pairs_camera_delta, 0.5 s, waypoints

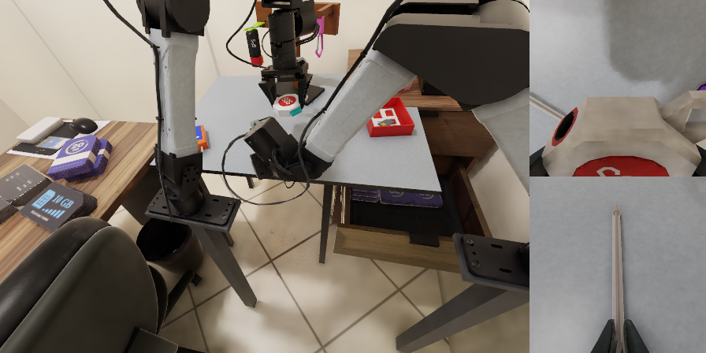R 2 -55 647, -25 -20 95, 92 -36 17, 7. L 59 -190 619, 13 81 57, 92 11 -37, 72. Camera 438, -14 -67 -73

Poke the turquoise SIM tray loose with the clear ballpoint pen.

R: position x=+3 y=-2 z=+5 rotation rx=+0.4 ry=+1.3 rz=+0.3 grip=-7 | L: position x=+0 y=+0 z=+0 grip=-41
